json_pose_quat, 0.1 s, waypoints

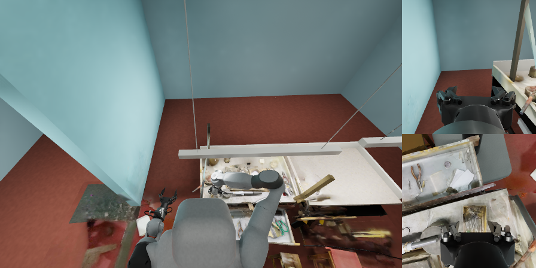R 415 -128 24, 0 0 -100, 26 97 0, 72. L 419 216 165, 95 -15 -26, -16 -99 1, 89. Camera -40 -42 1300, 66 1 -75, -1 -100 -3
{"right": {"position": [0.415, -0.128, 0.024], "rotation": [0.001, 0.129, 0.992, 0.001], "gripper": 0.072}, "left": {"position": [0.419, 0.216, 0.165], "rotation": [0.050, 0.791, -0.060, 0.606], "gripper": 0.089}}

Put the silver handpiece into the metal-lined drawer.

{"right": {"position": [0.413, -0.138, 0.043], "rotation": [0.000, 0.129, 0.992, 0.001], "gripper": 0.040}}
